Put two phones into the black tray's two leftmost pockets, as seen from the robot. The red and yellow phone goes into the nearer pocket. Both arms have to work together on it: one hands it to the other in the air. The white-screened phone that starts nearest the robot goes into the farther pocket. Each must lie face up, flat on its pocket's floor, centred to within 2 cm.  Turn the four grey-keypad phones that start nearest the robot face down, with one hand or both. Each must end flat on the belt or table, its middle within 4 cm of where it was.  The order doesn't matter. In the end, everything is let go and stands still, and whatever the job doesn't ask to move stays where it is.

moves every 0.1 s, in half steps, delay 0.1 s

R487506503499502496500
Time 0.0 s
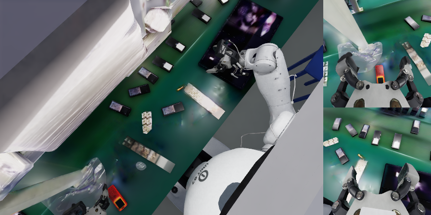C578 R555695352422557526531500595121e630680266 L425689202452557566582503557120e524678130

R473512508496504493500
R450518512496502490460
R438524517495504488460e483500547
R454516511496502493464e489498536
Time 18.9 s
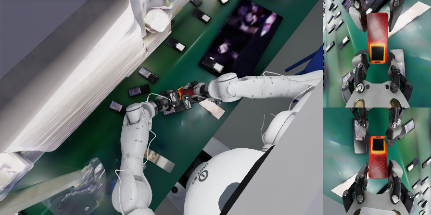C578 R530711314445583514466463586055e642646300 L518717312571550549534537413054e475656207

hold
L501498502502500499519
L501498502502500499519
L500500500500500500515
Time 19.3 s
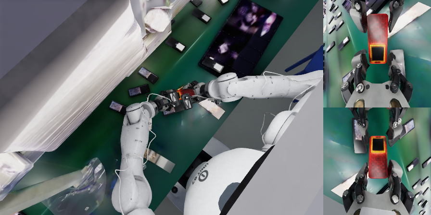C578 R530712315446583514466463586055e642646300 L518717312572549550534537414068e474656207

hold
R505502503 L488494492
R512508505 L478488484
R530510513497508503490 L471486483495498504500
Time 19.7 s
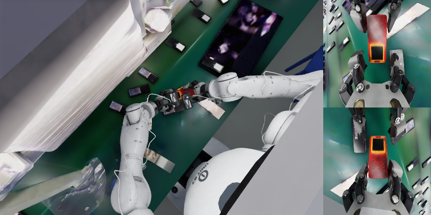C578 R531712315445582514466462586055e644646297 L516716311572549549534537414071e472656206

R546510519492514507490 L474488480492498507500
R562510523492516507490 L483492483491500508500e472480490
R573510526492518507490 L487500485490500506500e476476497
R569508524495516507490 L489506488492500509500
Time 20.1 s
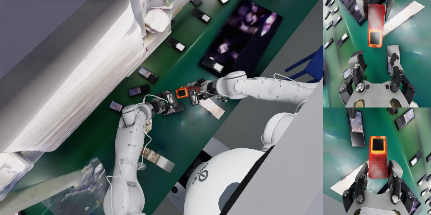C578 R542713319442580516476465590055e651647286 L513714307569555547533533412071e468654203

R569506524495516507490 L491508487491500508500
R569506524492514507490 L495508488491500508500
R575508528494516505490 L494506490492498507500e486480502
R550506520497510503490 L496502493e486476505
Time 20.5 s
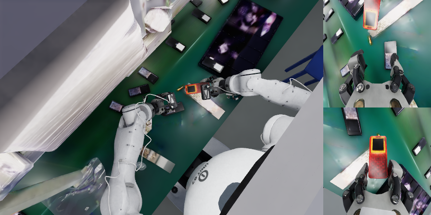C578 R553714324440578518485467593055e656646273 L512716305566561544532529410071e466652203

R549504516497510503490 L492510491495500507500
R558502521495512507490 L494512490492500507500
R568508526494514505490 L496510490492500507500
R569508527494514505490 L496510490491500508500
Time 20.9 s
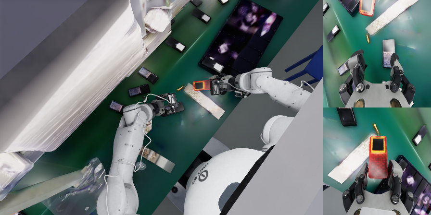C578 R566715328439577520494470595055e659645263 L511718304563566541532527409071e464649204

R571506526495514507490 L499512490491500508500e494476511
R555506521497512505490 L500508494494500505500e492472512
R554506519495512504490 L496512493494500508500
R558506521495514507490 L495514491491500508500
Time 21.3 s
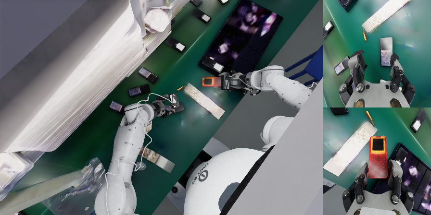C578 R577716332437574523503473596055e660643257 L511720302560571538531523408071e464646205

R565508523495516507490e507478486 L501512492491500508500
R561510521494514505490e508476493 L498512494492500507500e500478516
R556510518494514505490 L499510493492500507500e499474517
R550508517494514505490 L493514495492500509500
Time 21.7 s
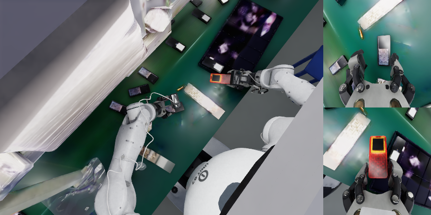C578 R588717337436572527514477596055e660640255 L511722300557575533530518407071e464644207

R544506514494514505490 L496512495492498509500
R542506514495512507490 L499512496492498507500
R537508512495512507490e503490500 L500510494492500507500e507480517
R535508512495512507490e504488505 L499510496492500507500e507476520
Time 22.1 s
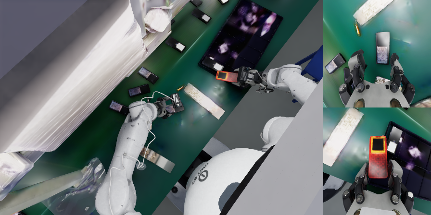C578 R597719340436570530523481595055e660640253 L511724299553579529531514406071e465642209

R529508509494512505490 L492510497492500509500
R528508508494512505490 L493510498492498507500
R525508507495512507490 L499510498492500507500
R522508507495512507490 L497510497492500507500
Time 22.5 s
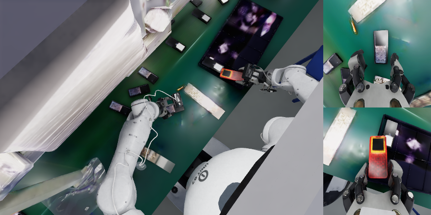C578 R602720342435569532532486594055e661639253 L511726298549584525530511405071e467639213

R517508507495512507490 L497508500492500507500e511480519
R515508505495510507490 L496510498492498507500e513478521
R514510504495512507490e501496502 L493510501494500508500
R514508504495512507490e501496502 L493510498494500508500
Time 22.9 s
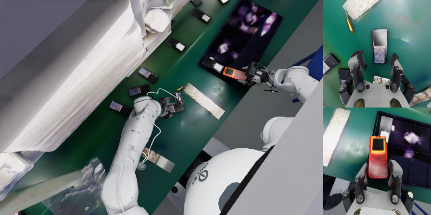C578 R606721343435567536540490591055e660640253 L511727298545587521530507405071e469637216

R511510501494512505490 L496508498492498507500
R510510502494512505490 L497508500492498507500
R506508500497508505490 L496506501495500504500
R504506502497508505490 L497506500494500505500e516488515
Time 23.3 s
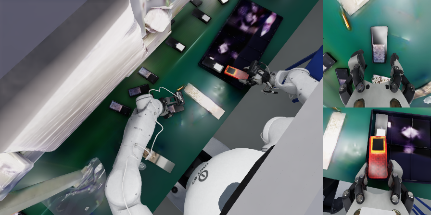C578 R608723344435566538546494588055e660640253 L511729298542589517530504405071e472636218

R503508500495512507490 L496508498491498508500e520486520
R503510500495512507490 L496508501494500508500
R502512499495510507490 L496508501495500507500
R500508500497506503490 L496506501
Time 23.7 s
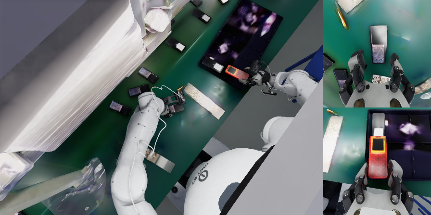C578 R609724344436565541553499585055e660641252 L510730298538592513531501405071e475635221

hold
L499504498
L499504498
hold
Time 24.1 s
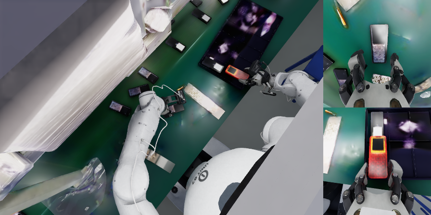C578 R609725344436565541554499584055e660642252 L510730298537592513531501405071e476635221

hold
hold
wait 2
R502510499 L498508494500500500492
R504520499 L498516489500500500492
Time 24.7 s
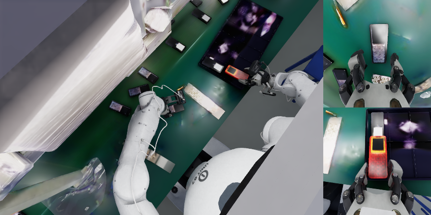C578 R608725344436565541554500584055e660642252 L510731298537592512531500405069e476636221

R504526499 L496524490500498500495
R503526500 L499528496
R501522502 L499524498
R501520502e500500516 L500518500
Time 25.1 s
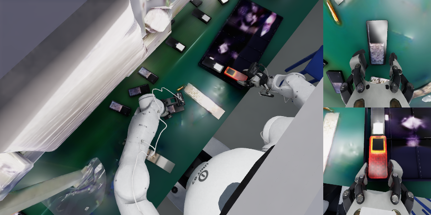C578 R609730343436565541554500584055e659644253 L510736296537592513531500405064e476637221

R501516502e502498517 L498508501500500500472
R503514497 L498502501500500500472
R504510499500498500514 L500500500500500500482
R501502502500498500508 L500500500500500500482
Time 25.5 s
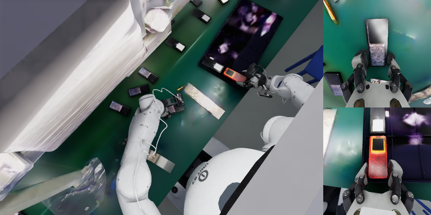C578 R609732344435564541554500584057e659644254 L510737296537592513531500405054e477639221

R501500502500500500506 L500500500500500500482
hold
R503484500 L500490500
R500470500 L500478500
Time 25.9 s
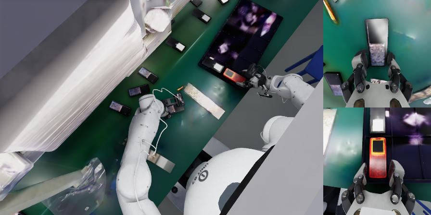C578 R609731344435564541554500584064e659643254 L510737296537592512531500405054e476638220

R497454497497498500500 L501460502500496494490
R493446492494498502500 L503448503502492490490e471464494
R477448483488494508500 L506448498501484480490e461470483
R465456472481492511500 L506452492499480474490
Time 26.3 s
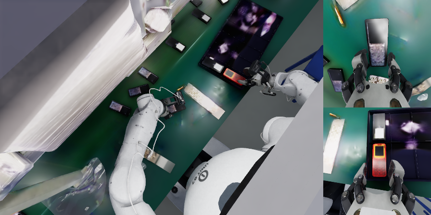C578 R606722342433564537552506585064e661638254 L511728295544589515537497407054e471634218

R453464467481492511517 L507458486499478472490
R447468464482492510517 L514460488499480472490
R461478470487494509511e500500494 L511472491500486479490
R459480472488494508500e498508491 L512474492500486482490
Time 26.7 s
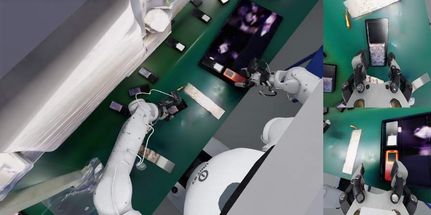C578 R597715335426562525547521586080e662634255 L513721293557580520547489413054e464633212

R450476470488496511500 L517472486499482477490
R447474470488494511500 L514474485500484479490
R451480466487494509500 L514476485500484479490
R446480462485494508500e497510497 L518472487500484476490
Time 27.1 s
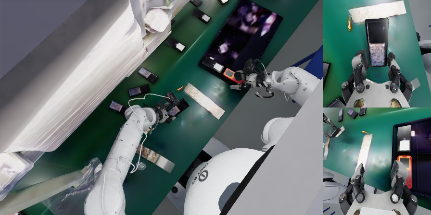C578 R587711330421558518543532585080e662635254 L515717290565571527555481419054e458633206

R447484461485492508500e496520493 L517474486499484477490
R443480465488494511500 L517476486499484477490
R441480463486494512500 L518476487500482476490
R444482464487494509500 L515478487500484479490
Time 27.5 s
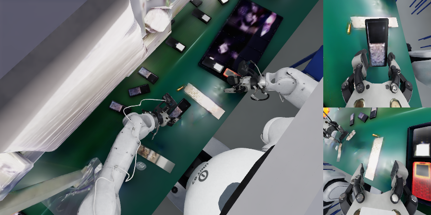C578 R576707322416554509537543582080e661637255 L519712287572560535560471426054e454635199

R449486463484494509500e495518504 L517478486499484477490
R443486459482492510500e493526504 L518476487499482474490
R448484471488494511500 L515482487498484480490
R448484468488494511500 L515482487499484477490
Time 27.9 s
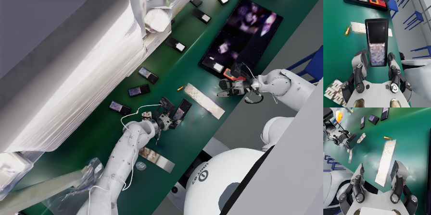C578 R567704316413550501531553579080e661639256 L521709285575551542563462432054e452638193

R443484462484494512500 L516478488500482473490
R454488469487494509500 L512486489498484480490
R454490469487492509500 L515484490499484477490
R446488462481492511500e491522526 L518478490499480472490
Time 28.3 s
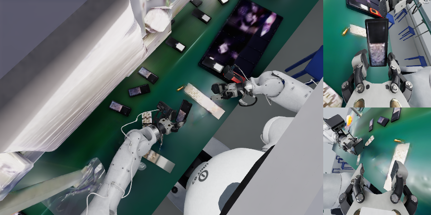C578 R556701309410542492523564574080e660641261 L524705283577537552563450441054e451642186

R461490473487494509500e492518515 L511490491498486480490
R462490478488494511500 L511490491498484480490
R454488471484494512500 L512482492500478473490
R448488468481492514500 L516486488498478467490
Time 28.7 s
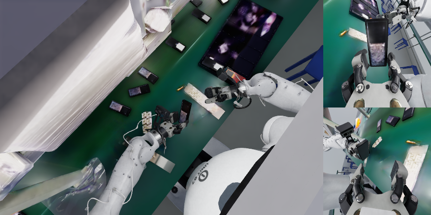C578 R547699303407534484515573567080e658644266 L526702281575525562562440449054e451647180

R452490470481492514500 L515486490496478469490e516544457
R459492475481492511500 L512488492498478470490e517544459
R460492476481492511500 L510488494499476469490
R466494479482492513500 L512492495498478470490
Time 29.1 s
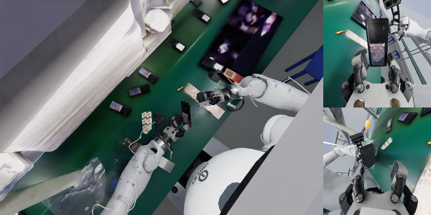C578 R538696297406522475504583556080e655647273 L529700279568510573554426459054e454655172

R467494481482494513500 L512492495498478470490
R471496485481494511500 L509492498499478472490
R474494486482492513500 L507494496498480470490
R477498489482492513500e475532517 L507496496498478470490
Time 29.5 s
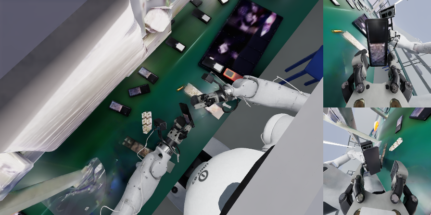C578 R532695294406511469495589546080e652651279 L530699279559499581545417467054e458661168

R477498489482492513500e474538510 L509494498498478470490
R479496492481494514500 L510496499498478470490
R481496493479494513500 L507496502499478469490
R483500493482494510500 L508498501499480472490e542538482
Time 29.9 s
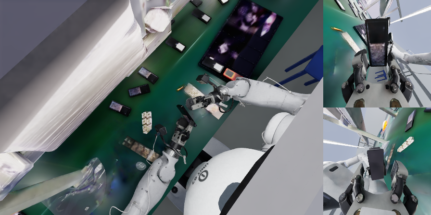C578 R528694292407497463484593532080e647657281 L532698278544489589532409474054e464667165

R483500493485494510500e475538493 L507500502497482476490e541534483
R485500495492496507500e481536482 L507500505498490486490
R486500499 L507500505
R492500499 L501500504
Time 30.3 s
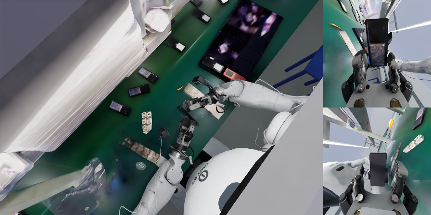C578 R525693290409488461478594524080e643663281 L534698279534485593521405477054e470673162

R493500498 L502500506
R492500497 L505500506
R490498495e493518480 L505500506
R490498495e493520477 L504502505
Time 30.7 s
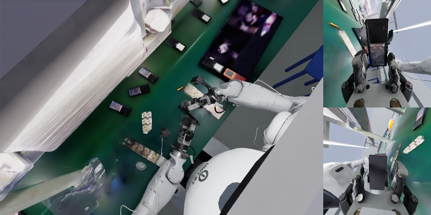C578 R524694289409489460478595524080e642665280 L535698279534485593521405477054e471673163

R493496501500502500460
R497496503500502500460
R498498501501500502469
R500500500500500500482
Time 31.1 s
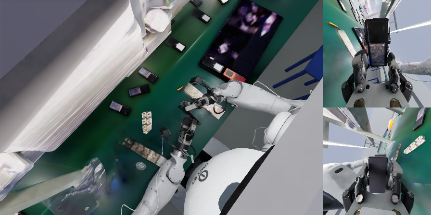C578 R523693289409489461478595524056e641667278 L535698280534485593521405477054e471673164

R500500500500500500482
R500500500500500500482
L498500501500500500518
L498500501500500500518
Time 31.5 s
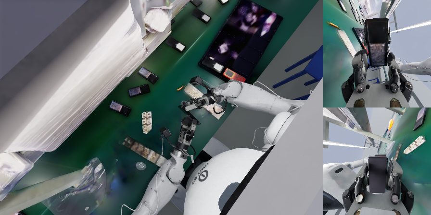C578 R523693289409489461478595524056e641667278 L535698280533485593521405477056e471673164

L500498500500500500515
hold
R505498509 L495500486
R507496517 L489504472
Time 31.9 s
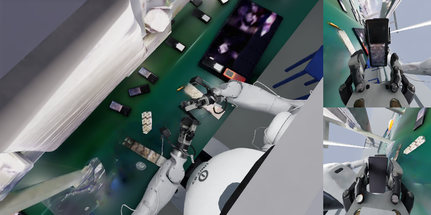C578 R523693289409488461478595524056e641667278 L535698279533485593521405477071e470673162

R504504526509500492490e500498503 L471512473488496505500
R500512527518500484490e501496504 L459516480478494508500
R491512524521500484490 L442512495475492511500
R488516516521500484490 L432510507475492511500
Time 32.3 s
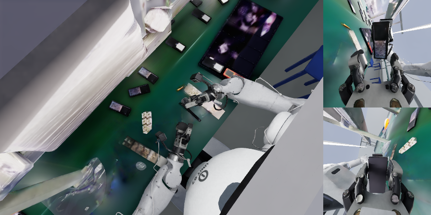C578 R523695294408501460487594532056e642666279 L527703275530500595527404491071e466669157

R486516512519500486490 L433508511479494510500
R486514512518500487490 L432508514481494509500e483480483
R484518512518500487490 L432512517481494509500e487484485
R482518510518500487490 L426512519481492509500
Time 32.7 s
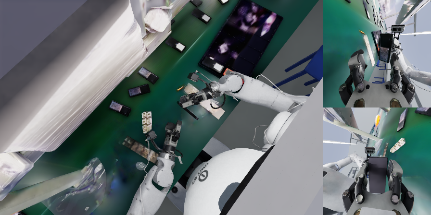C578 R520700296409516462497589545056e641665282 L513706278525517595533406508071e461664155

R488510505511500491490 L450506512487496506500
R487512503509500492490 L451504514488496508500
R484522506514500488490 L442514516483494507500
R481522506515498487490 L426514522481494509500
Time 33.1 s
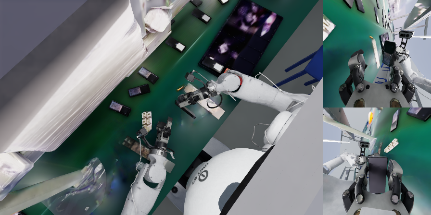C578 R518704297411527464504585552056e640665284 L503709281521529593536409521071e458661155

R487510503512498492490 L447508515488496508500
R487512503512500492490 L447508515488494508500e494494505
R486522505514500488490 L439516516481494509500e495494510
R484522503514500488490 L433514521481494509500
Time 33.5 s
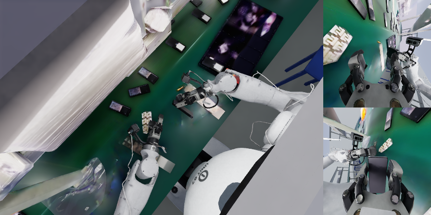C578 R515708298413537466511579560056e638666286 L491712283516542589540415533071e456658157

R483520505516500488490 L435512523481494509500
R481524503518498484490 L432516522479492510500
R486514502512498489490 L448508519487494509500
R486514502513498491490 L449508518485496508500
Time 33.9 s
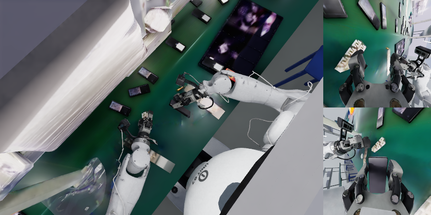C578 R512712299417548471517571568056e635666289 L479716287509554584543422546071e454656162

R487524503517500486490 L444516517478494508500
R483522502518498484490 L435514523478492511500
R483520502518498487490 L445512522478494511500e499494541
R486520502518498487490 L449512518478494511500e502496541
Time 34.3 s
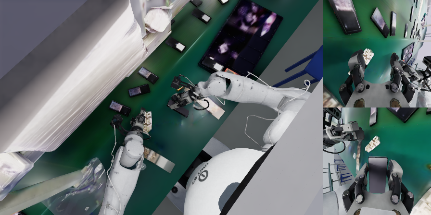C578 R510718300423560477525560576056e632668291 L468720290502568573546434560071e453654169

R487520501517500486490 L452510518479492510500
R486516499515498487490 L456510517481492509500
R487514498515498487490 L462510514481494509500
R490516501515500487490 L467512511479494510500
